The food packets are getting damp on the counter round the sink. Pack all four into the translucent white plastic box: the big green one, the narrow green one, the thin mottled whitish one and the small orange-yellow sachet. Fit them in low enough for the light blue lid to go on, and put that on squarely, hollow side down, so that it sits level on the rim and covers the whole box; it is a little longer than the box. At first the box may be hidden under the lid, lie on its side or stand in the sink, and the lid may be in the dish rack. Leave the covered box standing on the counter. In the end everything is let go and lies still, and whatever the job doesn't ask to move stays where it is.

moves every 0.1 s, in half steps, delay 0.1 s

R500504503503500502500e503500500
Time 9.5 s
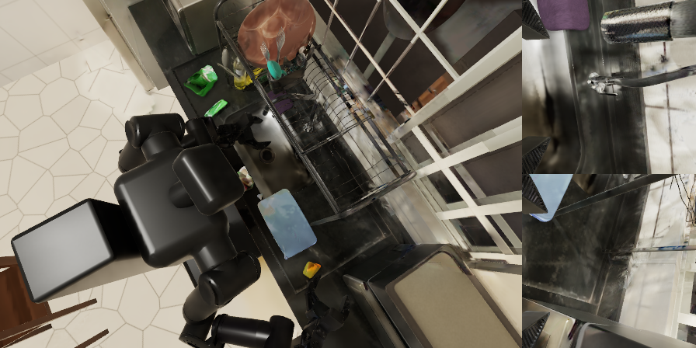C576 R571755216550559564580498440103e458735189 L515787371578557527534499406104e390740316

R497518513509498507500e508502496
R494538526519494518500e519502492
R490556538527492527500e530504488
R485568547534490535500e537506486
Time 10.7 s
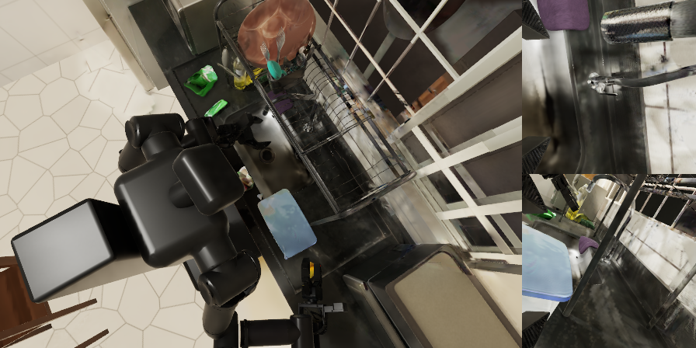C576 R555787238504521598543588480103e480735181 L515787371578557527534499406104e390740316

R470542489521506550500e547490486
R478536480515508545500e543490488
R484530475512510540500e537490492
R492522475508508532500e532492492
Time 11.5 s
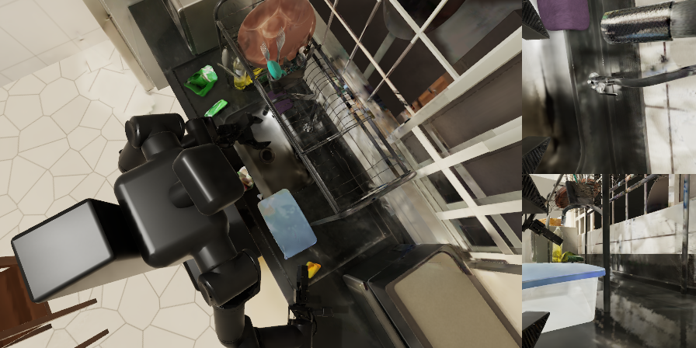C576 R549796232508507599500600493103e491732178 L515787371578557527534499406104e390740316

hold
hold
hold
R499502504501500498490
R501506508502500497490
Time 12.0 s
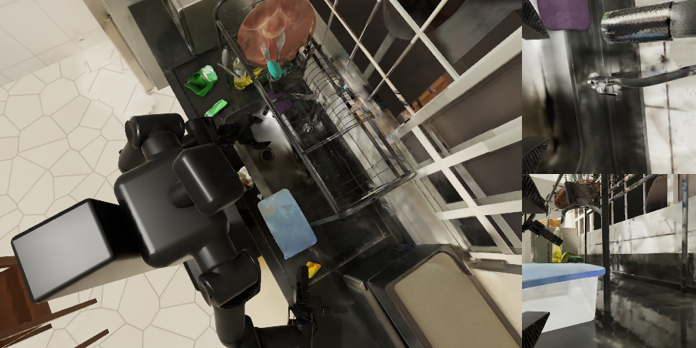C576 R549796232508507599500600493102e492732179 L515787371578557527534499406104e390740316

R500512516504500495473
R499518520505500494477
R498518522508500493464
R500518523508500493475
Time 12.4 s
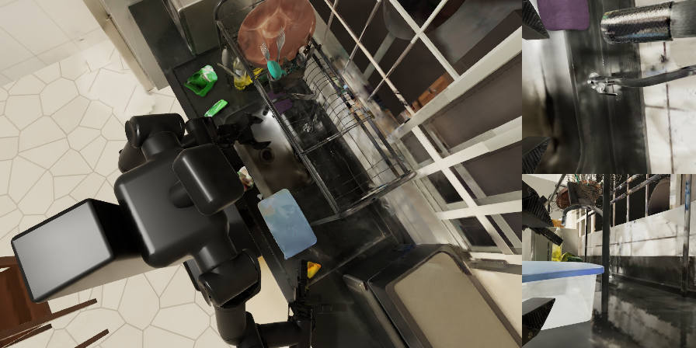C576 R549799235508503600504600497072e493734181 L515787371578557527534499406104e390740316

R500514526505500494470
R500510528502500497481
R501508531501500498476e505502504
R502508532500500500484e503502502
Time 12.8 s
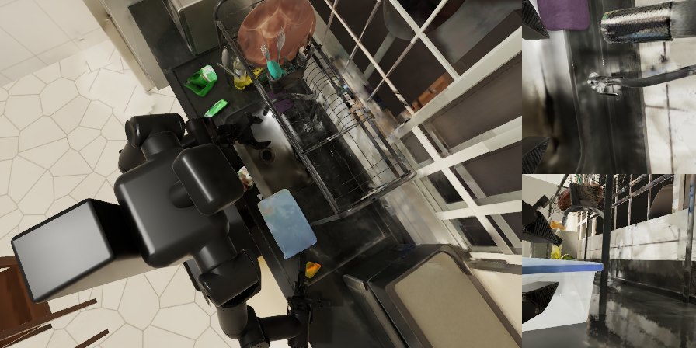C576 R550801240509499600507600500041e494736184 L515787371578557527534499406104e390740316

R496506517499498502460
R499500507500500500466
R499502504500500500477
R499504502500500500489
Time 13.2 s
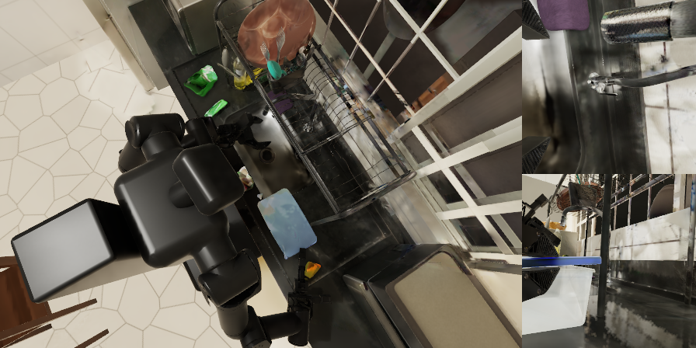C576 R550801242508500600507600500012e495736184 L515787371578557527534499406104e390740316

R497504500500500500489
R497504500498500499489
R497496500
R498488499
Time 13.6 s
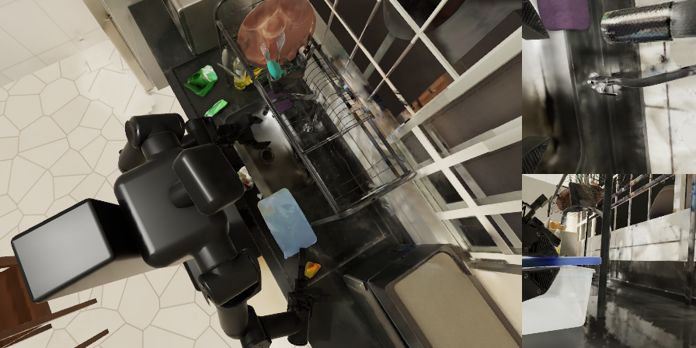C576 R550801242508500600507600500012e493736184 L515787371578557527534499406104e390740316

R497470498
R497454495
R495440491
R492432491
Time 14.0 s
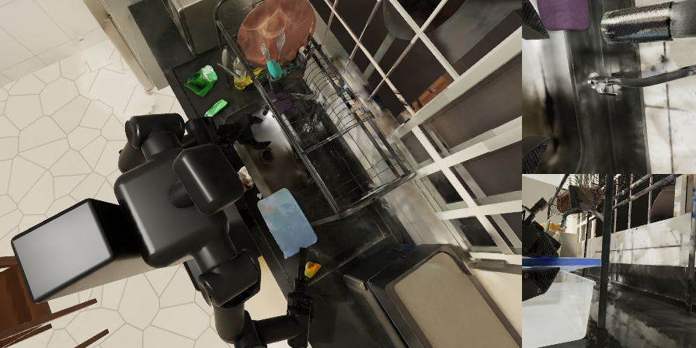C576 R549793242508500600507600499011e489733180 L515787371578557527534499406104e390740316

R490426490
R489424488
R492452491
R497482495
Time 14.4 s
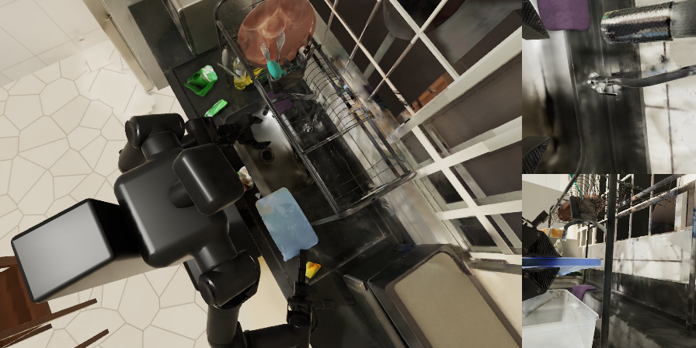C576 R547781241508501600507600499011e483730175 L515787371578557527534499406104e390740316

hold
R500496500
R502496501
R502496501
R502496501
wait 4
R509500466497504500490e502490491
R531500381487516500490e502466468
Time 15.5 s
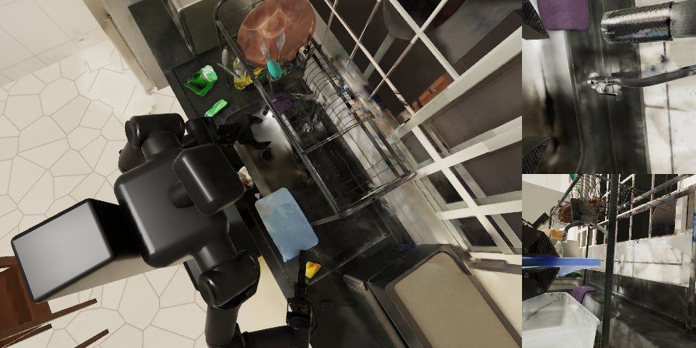C576 R548780239509500600507600500011e482726172 L515787371578557527534499406104e390740316

R554492279474530500490e507436444
R564462218467538497490e511412432
R560428220466536491490e516406436
R547412271473528489490e519416451
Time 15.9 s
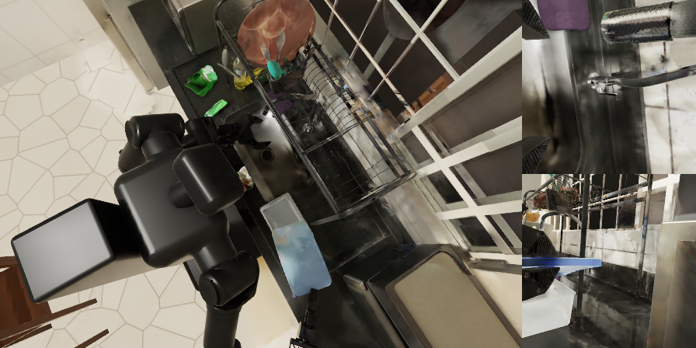C576 R559772191531516594508598480011e484716164 L515787371578557527534499406104e390740316

R528430356483518492490e514442470
R512470438491508498490e506472487
R501496483
hold
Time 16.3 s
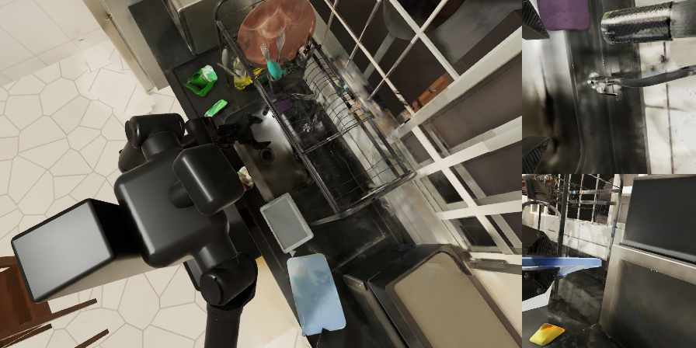C576 R563763173539521590510596473011e486707159 L515787371578557527534499406104e390740315

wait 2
L489502507497496498500
L479504514493492497500
L459512526488484496500e475484496
L448512536484478495500e471480495
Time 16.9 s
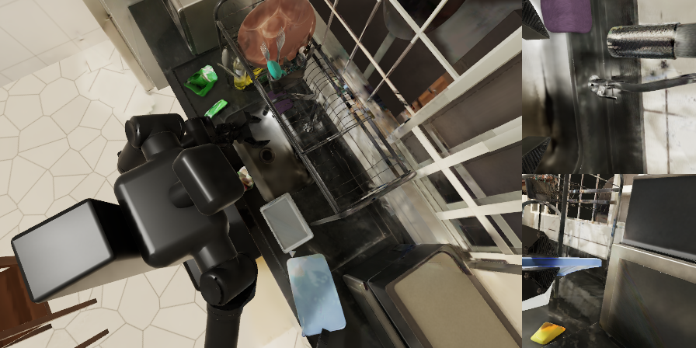C576 R563763173539522590510596473011e486707159 L512787373578555529539493408104e389739313

L436518541484476495500
L439516541484476495500
L439520538482476493500e476480488
L440516539482476493500e472478500
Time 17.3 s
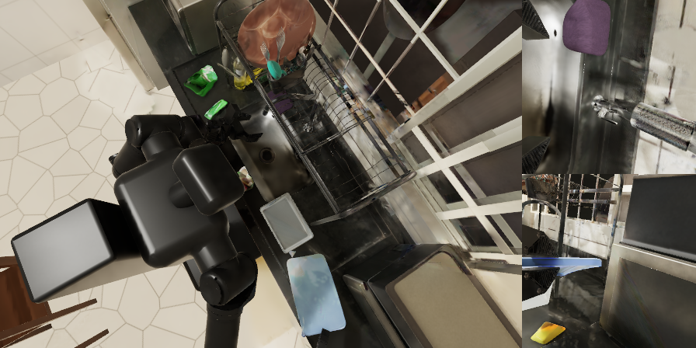C576 R563764173539522590510596472011e486707159 L501789381576555535553479418104e385736310

L435520540485478496500
L438514540484476495500
L439516538482476493500e481484495
L440514539482476493500e475482508
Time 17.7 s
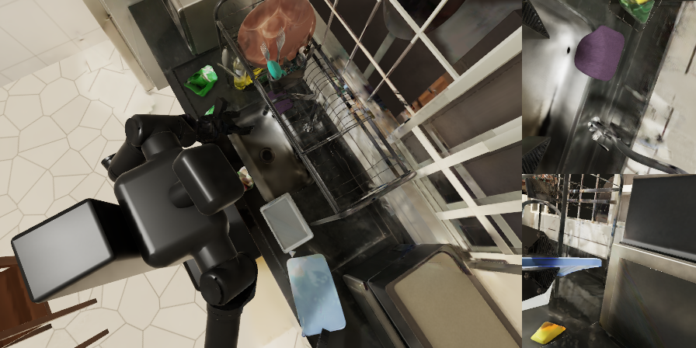C576 R563764173539522590510596472011e486707159 L490791389573555540564466431104e382733308

L438518540485478496500
L439516541484476495500
L440514539482476493500e482486506
L440514539483476492500e473482517
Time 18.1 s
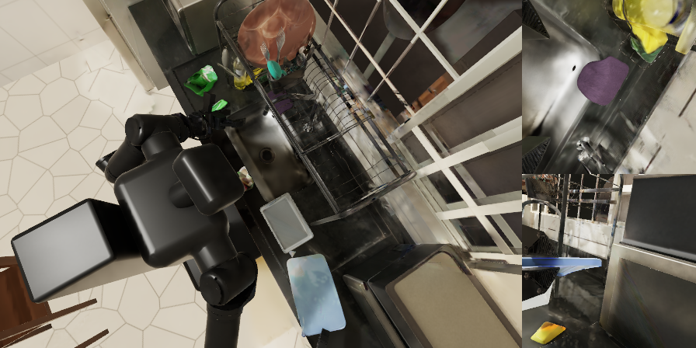C576 R563764173539522590510596472011e486707159 L479794396569557545572455447104e379731308

L438516540485478496500
L437518537483478496500
L440512539484476495500e482486516
L441512542485476493500e476482524
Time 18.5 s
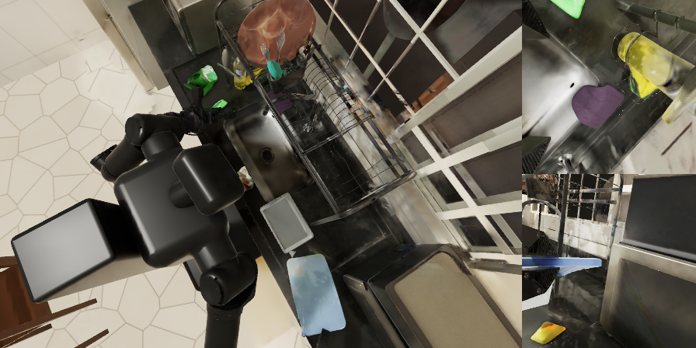C576 R563764173539522590510596472011e486707159 L468796404564559549576445466104e376728310

L440516537484478495500
L439516538484478495500
L443512539483478492494e480484525
L443512542483476492494e475478531
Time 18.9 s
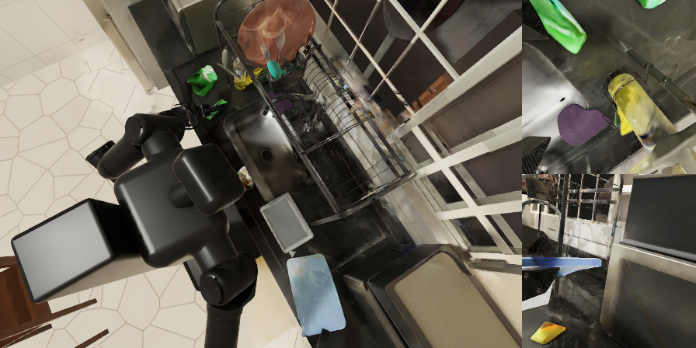C576 R563764173539522590510596472011e486707159 L457798412560561552576437485103e373726314

L439516538483478496492
L440516537484478495494
L440512539485478493494
L443510539483478492500e483484530
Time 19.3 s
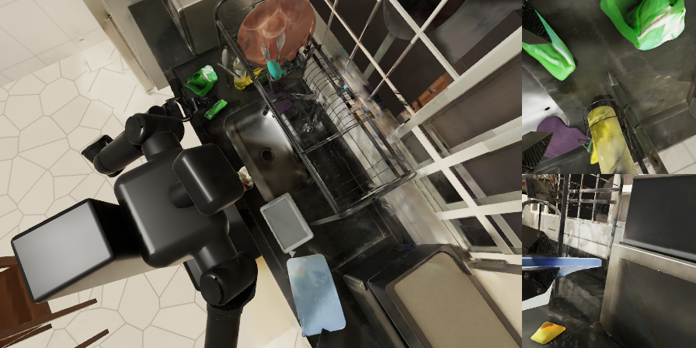C576 R563764173539522590510596472011e486707159 L446801419555565553574433505095e370724318

L445508540484476495495e480480535
L442514538483478496500
L443514536482478493494
L441512542485478493500
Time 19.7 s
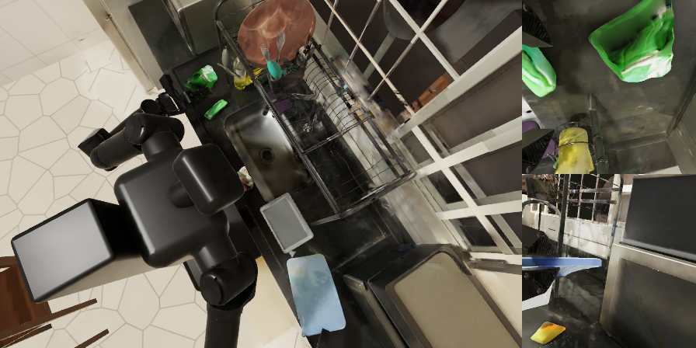C576 R563764173539522590510596472011e486707159 L435803426550569553568431526091e369722323

L446510542485478493494
L446510542485478493500
L452506538485480493495e496494530
L458506533487482494500e496492527
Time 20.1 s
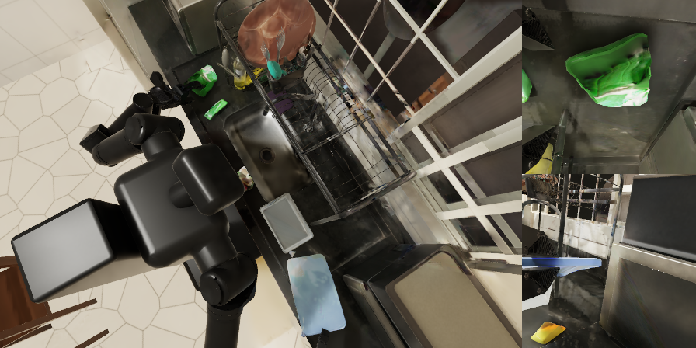C576 R563764173539522590510596472011e486707159 L424805433546572552558431544085e369722327

L463506527490486497500
L478504515496492499500
L486502514497494498500
L484502513495492496500
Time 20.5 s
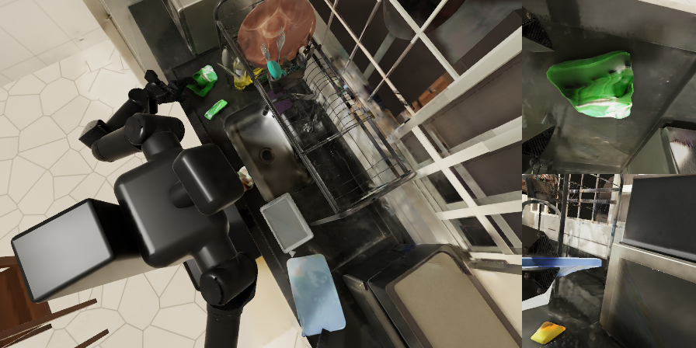C576 R563764173539522590510596472011e486707159 L419806437543574552553433552083e368722330

L483502515497492498500
L487500513497494498500
L487500513496494499500
L487500513496494499500
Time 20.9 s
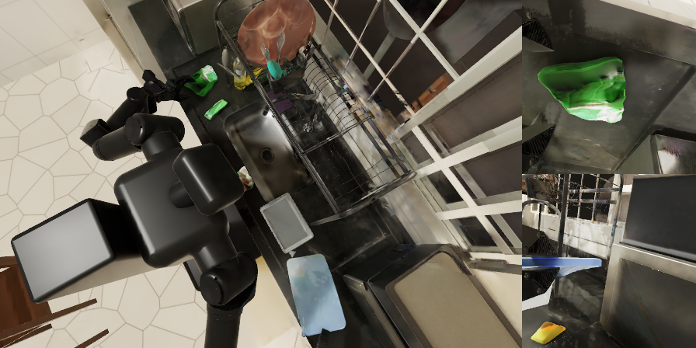C576 R563764173539522590510596472011e486707159 L416807439542575551550434556083e369722332

L488500511497494498500
L490502510
L495500506
L502498504
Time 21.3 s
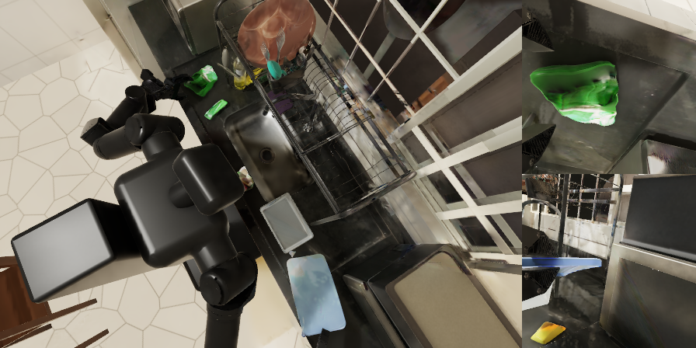C576 R563764173539522590510596472011e486707159 L414807440541576551548435559083e369722333

hold
hold
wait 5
L500504503
L502506504
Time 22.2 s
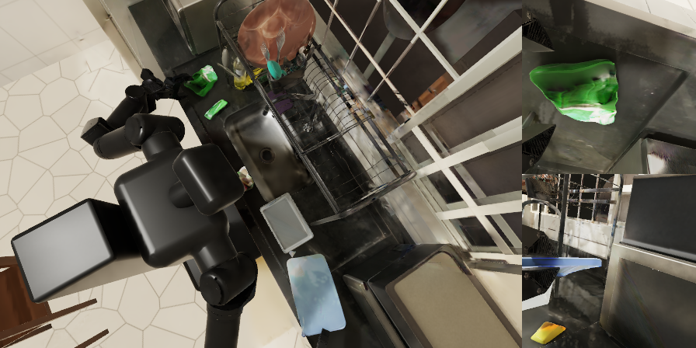C576 R563764173539522590510596472011e486707159 L414807441541575551548434558083e369722333

L506508505498500499494
L506512505498500499494
L506512505500500500495
L506512505500500500495
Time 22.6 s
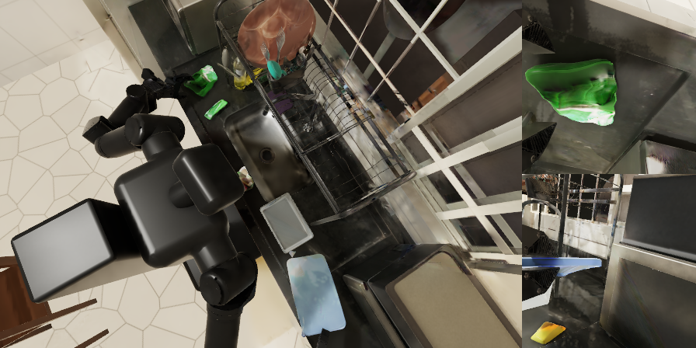C576 R563764173539522590510596472011e486707159 L415809442541575551547434559078e370723335

L508512506
L505510507
L507510508
L505512507
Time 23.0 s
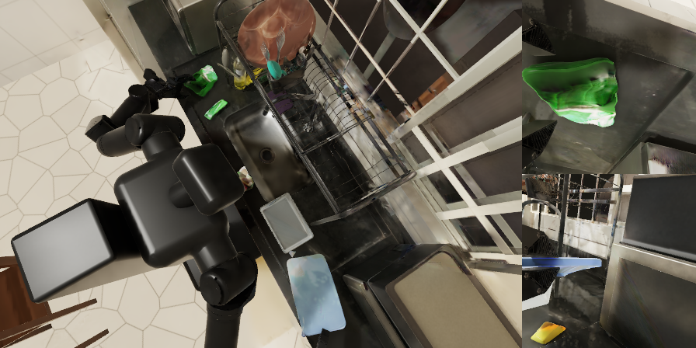C576 R563764173539522590510596472011e486707159 L416811443541575551547434559076e371724337

L505510507
L505512507
L507512508
L505510507
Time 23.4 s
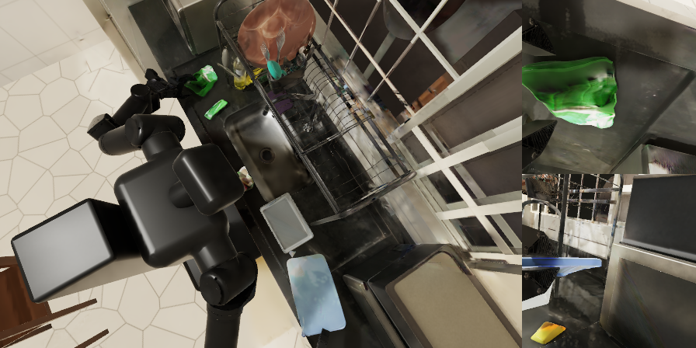C576 R563764173539522590510596472011e486707159 L417813445541575551547434559076e372725338

L505510507502498501494
L505512507502498501494
L507512503500500500495
L505512507
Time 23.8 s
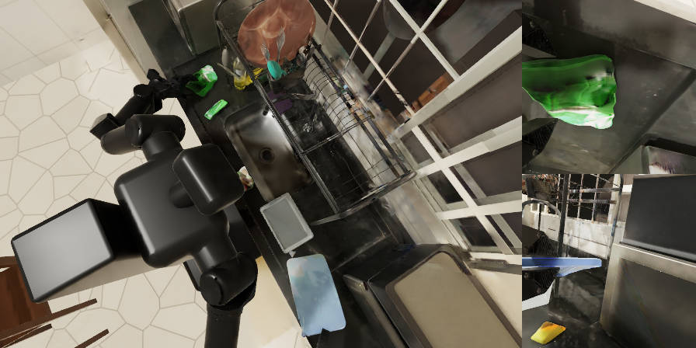C576 R563764173539522590510596472011e486707159 L418815446541575552547434559071e374726340

L507512508
L508510506
L506512505
L508512506
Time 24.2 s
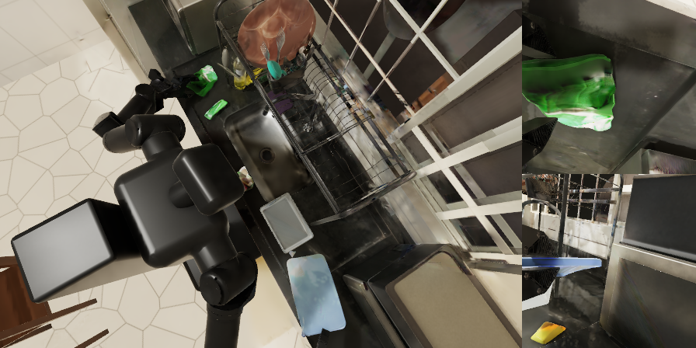C576 R563764173539522590510596472011e486707159 L419817447541575552547434559070e375727342

L506510505
L506510505
L508510506
L509510505
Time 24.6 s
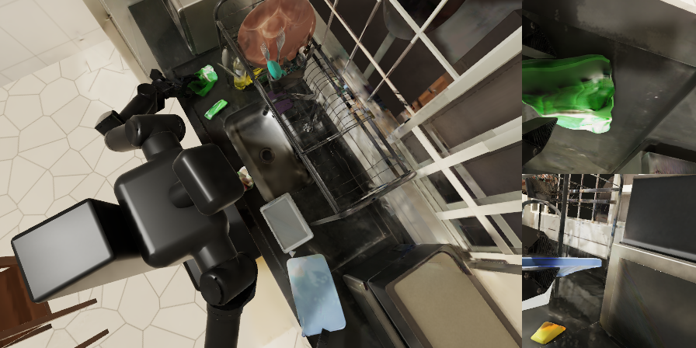C576 R563764173539522590510596472011e486707159 L420819448541575551547434559070e376728343

L506508505
L505508504
L505508504
L505506504
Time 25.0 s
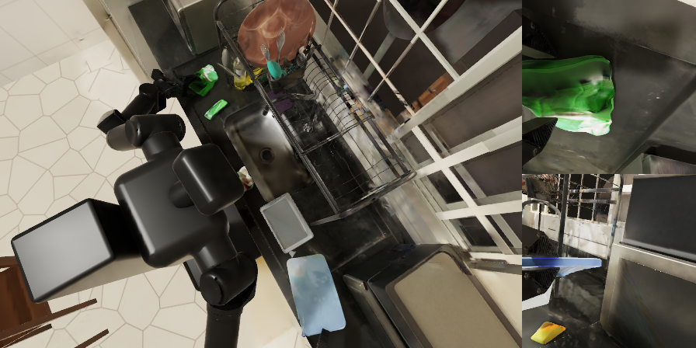C576 R563764173539522590510596472011e486707159 L421820449541575552547434559070e377728345

L505506504
L504508501
L503508500
L501508498
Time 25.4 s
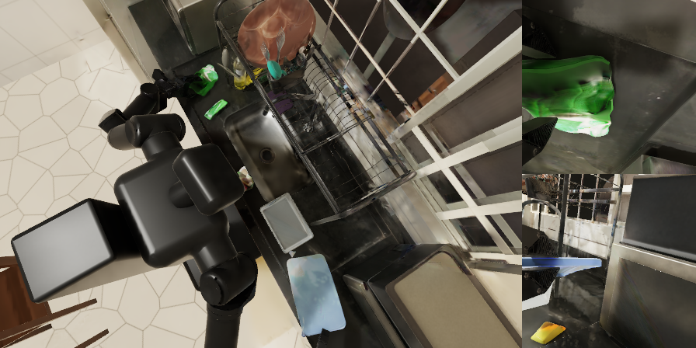C576 R563764173539522590510596472011e486707159 L421821450541575552547434559070e378729346

L501508498
L501508498
L500500500
L500500500
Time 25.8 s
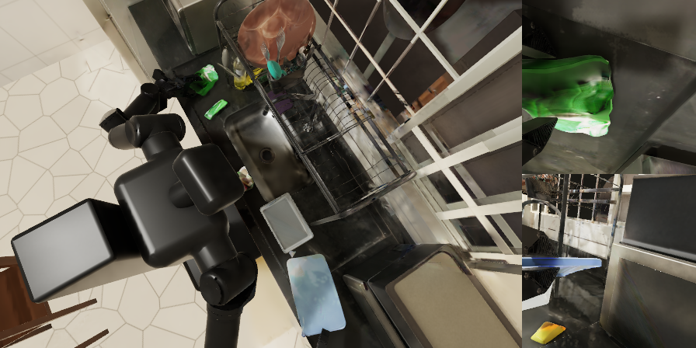C576 R563764173539522590510596472011e486707159 L422821451541575552547434559070e378729346

hold
hold
L500502497501500498488
L498502496501500498488
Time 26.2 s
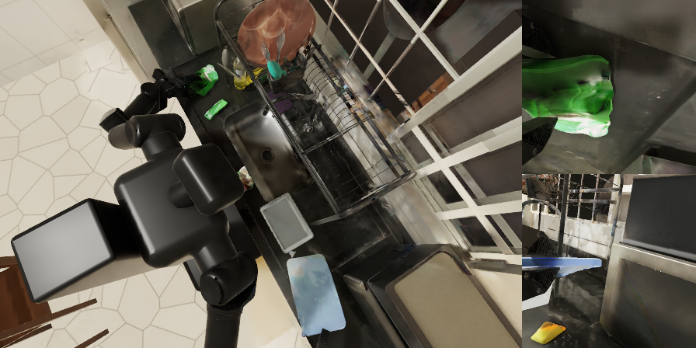C576 R563764173539522590510596472011e486707159 L422821451541575552547434559068e378729346

L492504491500500500479
L490506487500500500485
L492504491500500500460
L497502495500500500460
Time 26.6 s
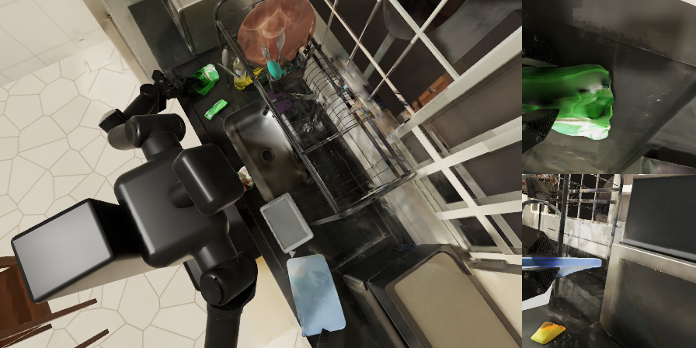C576 R563764173539522590510596472011e486707159 L421821450542575552546433559048e378729345

L497502495499500502460
L498502496499500502460
L497504498500500500460
L497504498500500500460
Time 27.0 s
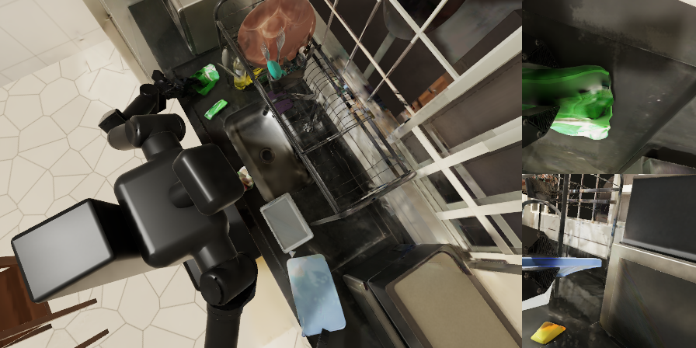C576 R563764173539522590510596472011e486707159 L421821450542575552546433559044e378729345

L497504498
L499492494
L502482491
L506460487
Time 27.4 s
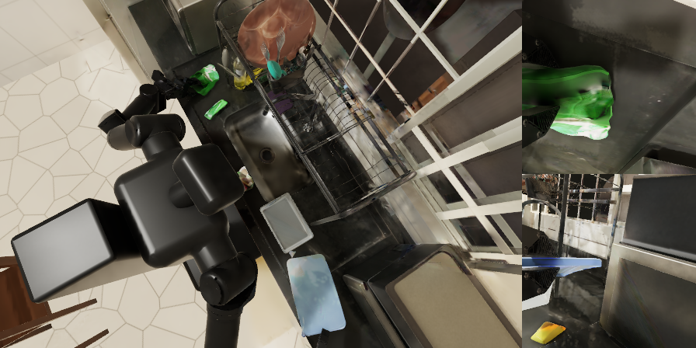C576 R563764173539522590510596472011e486707159 L421821448541576551547435559043e377728343

L510438487
L514420486
L514414483
L515412481
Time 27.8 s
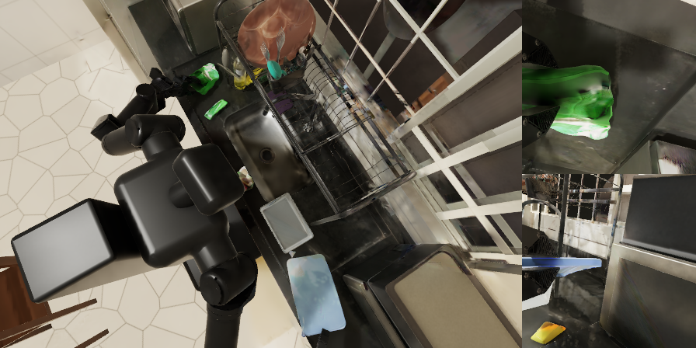C576 R563764173539522590510596472011e486707159 L423808444541576551547435560043e373726336

L513412480
L509444489
L503476500
L500494503
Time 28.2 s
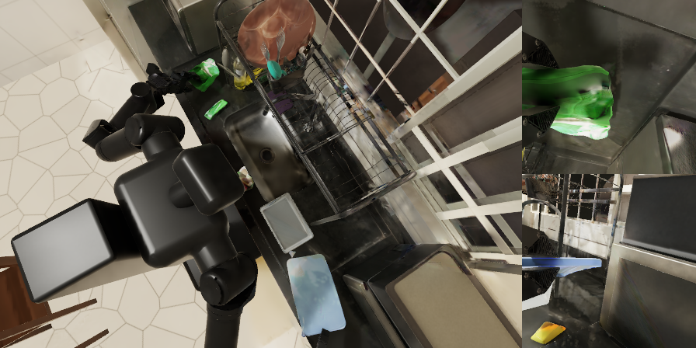C576 R563764173539522590510596472011e486707159 L425798441541576551547434559043e370724331

L503494505
L503494505
L502496504
L502496504
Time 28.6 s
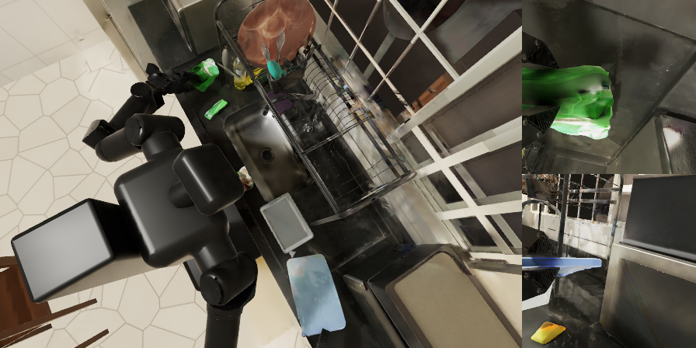C576 R563764173539522590510596472011e486707159 L425797441541575552547434559043e370724331

hold
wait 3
L504500488499502502490e495496493
L516500451498510503490e481478482
L527504399492520507490e463452466
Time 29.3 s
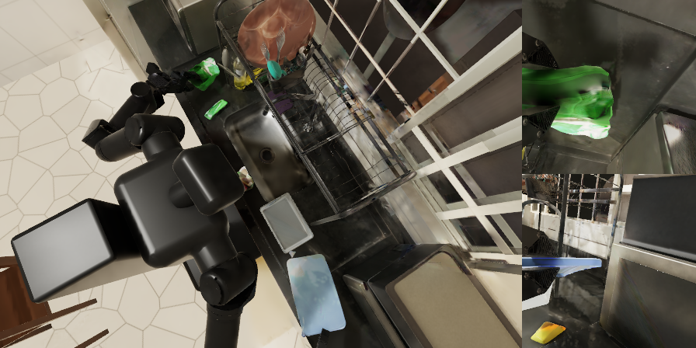C576 R563764173539522590510596472011e486707159 L427796439542575551548434557043e368721329

L534508348485528509490e451428456
L537504312481532508490e447408450
L538496289476532504490e450394450
L531486284472528503490e457388455
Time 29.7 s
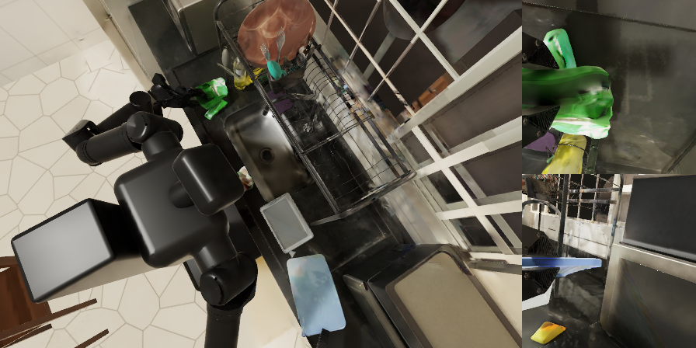C576 R563764173539522590510596472011e486707159 L437795406549580533561441552043e360707322

L525478302473522502490e467394464
L518476340478516503490e478410473
L506484397485508503490e488442483
L497494452493504502490e496472492
